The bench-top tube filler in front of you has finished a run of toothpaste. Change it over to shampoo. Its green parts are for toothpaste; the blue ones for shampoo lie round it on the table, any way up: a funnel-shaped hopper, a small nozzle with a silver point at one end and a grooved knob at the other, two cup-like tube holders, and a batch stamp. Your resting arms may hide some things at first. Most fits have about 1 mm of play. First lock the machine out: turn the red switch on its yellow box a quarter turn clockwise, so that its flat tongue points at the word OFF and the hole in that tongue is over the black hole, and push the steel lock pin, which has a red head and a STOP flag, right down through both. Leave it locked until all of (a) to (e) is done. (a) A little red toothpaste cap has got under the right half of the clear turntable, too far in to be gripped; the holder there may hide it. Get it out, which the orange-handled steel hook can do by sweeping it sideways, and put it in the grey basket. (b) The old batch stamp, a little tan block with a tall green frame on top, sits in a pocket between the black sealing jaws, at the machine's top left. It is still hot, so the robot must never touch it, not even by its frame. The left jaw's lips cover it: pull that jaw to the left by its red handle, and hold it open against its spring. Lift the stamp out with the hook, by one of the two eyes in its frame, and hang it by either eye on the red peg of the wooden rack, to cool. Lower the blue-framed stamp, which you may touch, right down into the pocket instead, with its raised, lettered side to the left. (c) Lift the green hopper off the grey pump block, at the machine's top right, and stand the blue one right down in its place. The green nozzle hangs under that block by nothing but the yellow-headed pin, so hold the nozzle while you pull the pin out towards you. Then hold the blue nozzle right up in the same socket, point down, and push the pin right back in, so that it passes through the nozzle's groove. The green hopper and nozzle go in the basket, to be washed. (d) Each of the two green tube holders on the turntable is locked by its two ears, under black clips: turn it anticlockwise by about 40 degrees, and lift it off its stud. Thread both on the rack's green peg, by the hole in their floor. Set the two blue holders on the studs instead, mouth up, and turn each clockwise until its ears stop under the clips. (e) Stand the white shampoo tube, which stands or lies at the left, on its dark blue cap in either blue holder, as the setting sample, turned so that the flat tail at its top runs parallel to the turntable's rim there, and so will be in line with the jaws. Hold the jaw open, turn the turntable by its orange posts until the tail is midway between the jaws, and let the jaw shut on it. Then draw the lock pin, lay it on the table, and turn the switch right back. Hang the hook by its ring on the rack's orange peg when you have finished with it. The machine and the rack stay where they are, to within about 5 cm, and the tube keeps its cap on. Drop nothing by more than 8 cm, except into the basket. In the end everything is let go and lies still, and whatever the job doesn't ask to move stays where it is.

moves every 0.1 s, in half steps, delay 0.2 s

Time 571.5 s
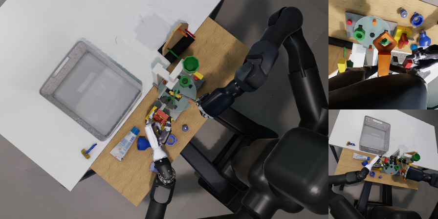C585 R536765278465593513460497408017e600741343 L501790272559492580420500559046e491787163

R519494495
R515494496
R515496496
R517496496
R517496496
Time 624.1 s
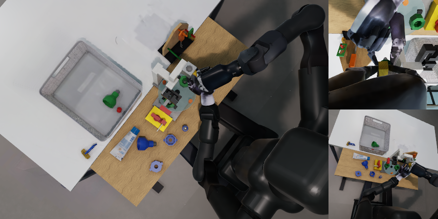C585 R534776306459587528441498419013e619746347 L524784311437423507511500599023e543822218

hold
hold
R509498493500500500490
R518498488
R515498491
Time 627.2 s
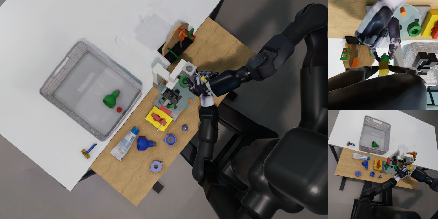C585 R540776301458586528442499419013e622745347 L525792311437423507510500599023e542822216

hold
L514504473495500511500
L526510446490498522500
L525518437490498522500
L520522433489496521500
L521518431487496525500
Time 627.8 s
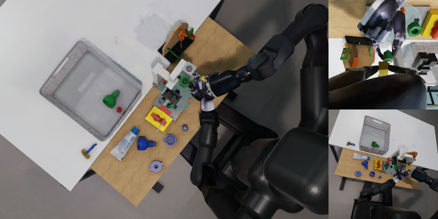C585 R540776301458586528442499419013e622745347 L529793304446416509509505599023e541825209

L518516438489496521500e513524425
L511514435488496523500e518522418
L504514425488494523500
L499512436489496519500
L490506437489496521500
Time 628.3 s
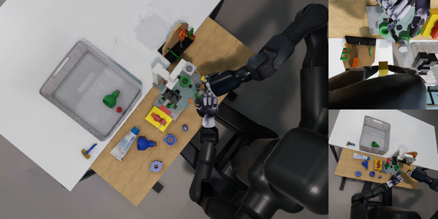C585 R540776301458586528442499419013e622745347 L534794288467407516505515599023e540829192

L489498430488496528500e495500415
L487498444490496522500e510502430
L468498447491492520500
L462488442491494527500
L463484449492496525500
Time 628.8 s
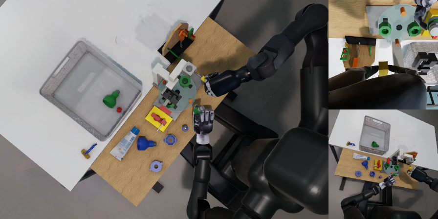C585 R540776301458586528442499419013e622745347 L532794275485404523499523597023e536828175

L456482455492496525500e463474445
L449476456490496528500e458468445
L445476457491494527500
L442476464492494525500
L437474470492496525500
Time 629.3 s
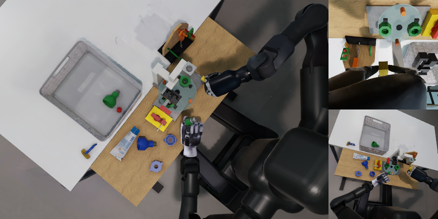C585 R540776301458586528442499419013e622745347 L522790263505405530490529595023e526822162

L429472472491494527500
L425470476492494529500
L425470481492494529500
L422470484492494529500
L422468490492494529500
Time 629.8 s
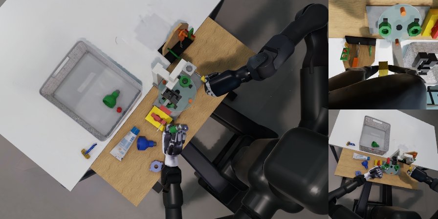C585 R540776301458586528442499419013e622745347 L507784257524410537481533592023e512810154

L421470496492492529500
L429472498493492527500
L430476505492492529500
L426476510493490532500
L438478508495492526500
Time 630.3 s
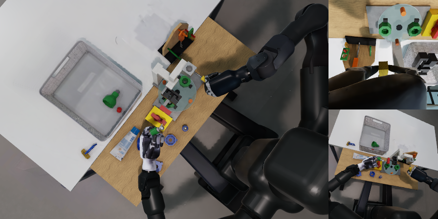C585 R540776301458586528442498419013e622745347 L490779256541421545469535589023e501798153

L440482513494492528500e463454521
L434488522490490533500e459450528
L427490527489488536500
L432488527490488537500
L437494530492488538500
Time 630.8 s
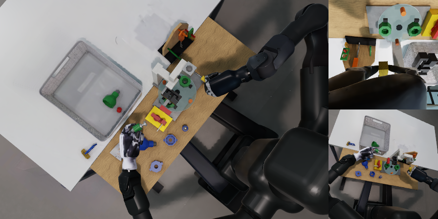C585 R540776301458586528442498419013e622745347 L473778260556438555454531583023e493788159

L442498529492488538500
L446502529491488535500
L450502526491488535500
L450504520491488535500
L449506517491488535500
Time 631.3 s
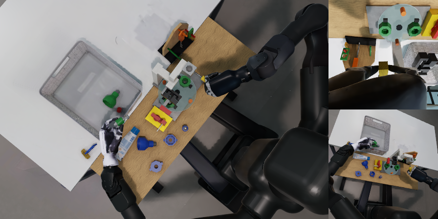C585 R540776301458586528442498419013e622745347 L459779265566465566436521574023e488782167

L450506511492490534500
L456502505493492527500
L463500504495492522500
L471500501497494518500
L480502500496496514500
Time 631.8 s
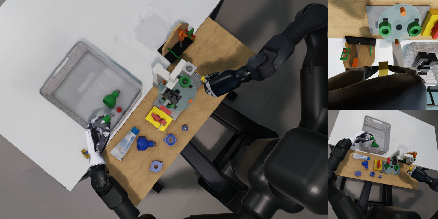C585 R540776301458586528442498419013e622745347 L447782266566488574426508567023e486778173

L483500499497496512500
L487500501498498510500
L487500501498498510500
L487500501498498510500
L487500499499498508500
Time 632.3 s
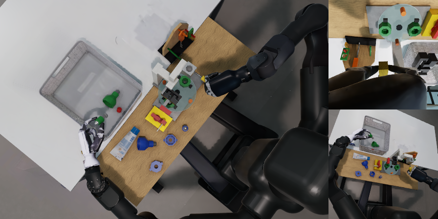C585 R540776301458586528442498419013e622745347 L442782266564497577423503564023e485776175

L491500501499498506500
hold
L502500505
L503500503499500502540
L503500503499500502540
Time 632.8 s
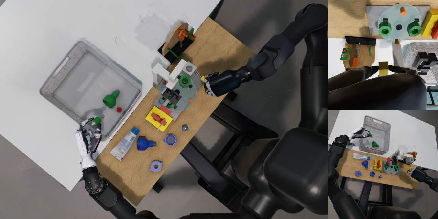C585 R540776301458586528442498419013e622745347 L440782265563500578422500563023e485776176

L499500502500500500521e503510503
L500500500500500500506e503510503
hold
L500504500
hold
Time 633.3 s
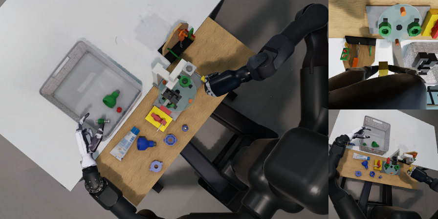C585 R540776301458586528442498419013e622745347 L440782265563501577423499563055e485776177

hold
hold
hold
hold
hold
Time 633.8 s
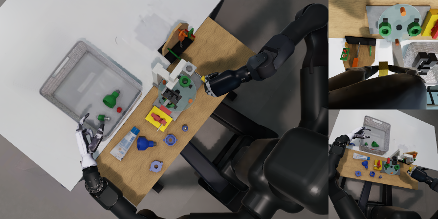C585 R540776301458586528442498419013e622745347 L440782266563501578422500563055e485777177

hold
hold
L527508488499504513487
L553514477498508525487
L553516473497506523495
L553520468496506524500
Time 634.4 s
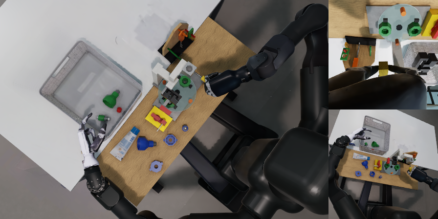C585 R540776301458586528442498419013e622745347 L446783265566507575425493566048e486778173

L562520468496508529500e520522443
L552518475497508523500e520524454
L550516474500506520500
L558518473499508528500
L550514476497508523500
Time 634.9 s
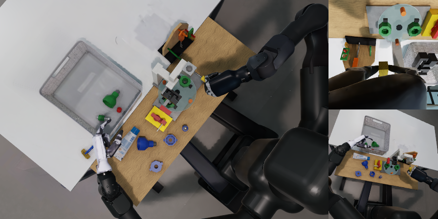C585 R540776301458586528442498419013e622745347 L459788260567524571432480571048e489781162

L550516476497508523500e521520466
L559520475498510530500e526528465
L545514480501506518500
L547518481500508520500
L557520479499510532500
